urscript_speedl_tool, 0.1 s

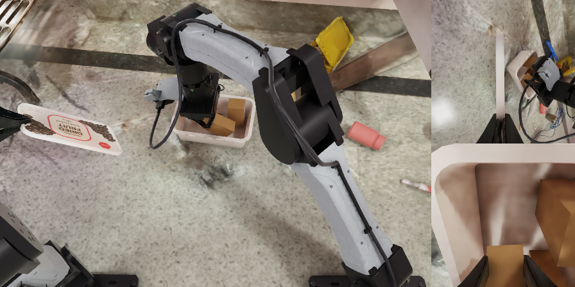R -40 667 470, 11 99 -1, 16 -1 99, 26. L -328 493 349, 45 75 49, 48 -67 57, 5. Camera 730, -3 85 52, 100 3 0

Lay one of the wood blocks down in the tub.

speedl(in_tool([-0.002, -0.010, -0.004, -0.02, 0.02, -0.01]), a=5) # right
rq_move(215) # right
speedl(in_tool([0.000, 0.000, 0.000, 0.00, 0.00, 0.00]), a=5) # left
rq_move(255) # left
